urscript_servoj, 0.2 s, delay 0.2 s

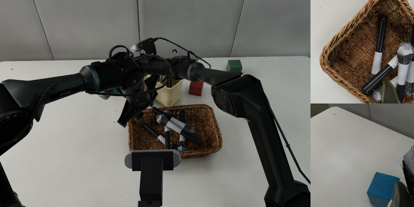R joints 28 139 -108 92 25 -94, 540 72 155, 52 75 -41, 74 -63 -22, 17. L joints -50 101 -79 12 55 -109, 290 18 208, 30 -15 -94, 74 -59 33, 39. Camera -240 -1 834, 66 -2 -75, -3 -100 0
servoj([0.4861, 2.4316, -1.8764, 1.6139, 0.4307, -1.6436]) # right
rq_move(212) # right
servoj([-0.8775, 1.7552, -1.3780, 0.2125, 0.9513, -1.9050]) # left
rq_move(156) # left

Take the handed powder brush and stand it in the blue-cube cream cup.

servoj([0.4726, 2.4710, -1.8758, 1.6757, 0.4480, -1.7123]) # right
rq_move(255) # right
servoj([-0.9008, 1.8121, -1.4399, 0.2478, 1.0520, -1.9719]) # left
